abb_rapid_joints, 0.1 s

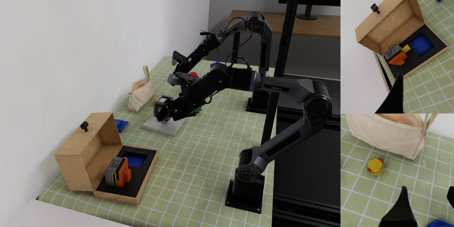R joints 4 99 -54 3 11 -17, 427 -268 101, 64 8 -77, 26 -96 11, 61. L joints 0 54 -51 0 47 35, 257 307 254, 72 -2 -69, -39 -84 -39, 69. Camera 0 1059 745, 27 -81 -52, -95 -32 0
T_ROB_R: MoveAbsJ [4.0,98.7,-53.8,3.4,10.9,-17.3], vmax, fine, tool0;
T_ROB_R: g_MoveTo 60.6;
T_ROB_L: MoveAbsJ [-0.2,54.3,-50.5,0.3,47.2,35.0], vmax, fine, tool0;
T_ROB_L: g_MoveTo 68.8;

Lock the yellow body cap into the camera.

T_ROB_R: MoveAbsJ [7.9,101.2,-50.5,4.4,0.1,-14.2], vmax, fine, tool0;
T_ROB_R: g_MoveTo 61.0;
T_ROB_L: g_MoveTo 68.9;
